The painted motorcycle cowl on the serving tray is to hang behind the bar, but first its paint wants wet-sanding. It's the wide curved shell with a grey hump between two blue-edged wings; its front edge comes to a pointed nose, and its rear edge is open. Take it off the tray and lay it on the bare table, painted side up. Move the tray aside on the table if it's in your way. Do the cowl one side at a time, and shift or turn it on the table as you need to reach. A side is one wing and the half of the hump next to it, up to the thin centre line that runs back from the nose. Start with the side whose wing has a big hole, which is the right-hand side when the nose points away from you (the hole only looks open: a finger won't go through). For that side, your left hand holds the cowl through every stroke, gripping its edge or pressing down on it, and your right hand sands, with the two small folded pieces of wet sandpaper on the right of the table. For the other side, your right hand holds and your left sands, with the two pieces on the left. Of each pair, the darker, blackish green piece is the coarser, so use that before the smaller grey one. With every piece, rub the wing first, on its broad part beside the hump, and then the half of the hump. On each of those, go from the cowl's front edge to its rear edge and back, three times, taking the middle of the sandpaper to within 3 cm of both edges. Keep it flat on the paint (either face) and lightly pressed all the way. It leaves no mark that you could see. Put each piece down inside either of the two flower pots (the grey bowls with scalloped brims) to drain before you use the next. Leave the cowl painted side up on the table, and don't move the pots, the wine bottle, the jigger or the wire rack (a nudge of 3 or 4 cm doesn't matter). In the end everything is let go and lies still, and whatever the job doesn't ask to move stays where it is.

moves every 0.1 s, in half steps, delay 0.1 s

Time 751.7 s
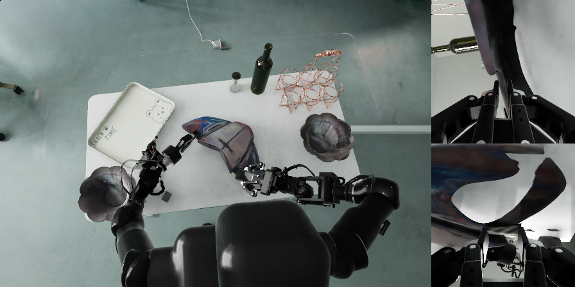C572 R526773300427561530471513405038e624699270 L483775345565521573524403506015e432727249

L497520492498502506490
L499520492496502506490
L499520492495500508490
L499520492495500508490
L499520492498502506490
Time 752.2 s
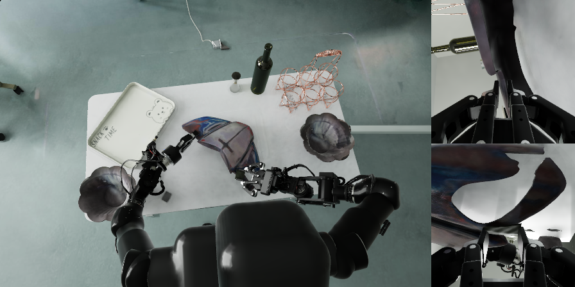C572 R526773300427561530471513405038e624699270 L483775345565521573524403506015e432727249

L499520492496502506490
L499520492496502506490
L499520492496502506490
L499520492498502506490
L499520492498502506490
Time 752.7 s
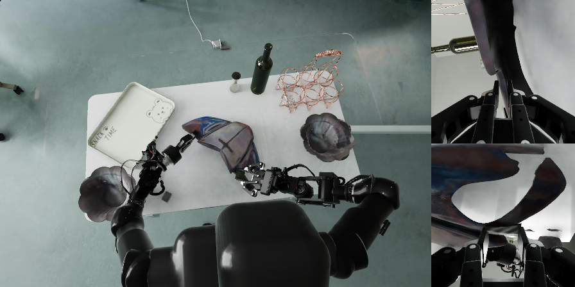C572 R526773300427561530471513405038e624699270 L483775345565521573524403506015e432727249

R501500506502506502490 L499520492496502506490
R507500513504512502490 L499520492496502506490
R511500517500514504490 L499520492496502506490
R514500523496514506490 L499520492496502506490
R518500530495514508490e502492504 L499520492496502506490
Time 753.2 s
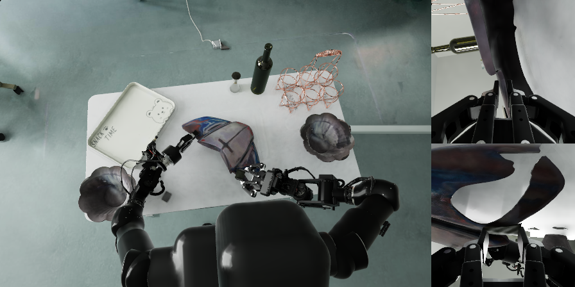C572 R526773301427560534465511407038e624700269 L483775345565520573524403506015e433727249

R519500532495514508490e502490504 L499520492496502506490
R523500536496516506490 L499520492496502506490
R527502538493518507490 L499520492496502506490
R529502541493518507490 L497520490498502506490
R524504528492514505490 L497520490498502506490
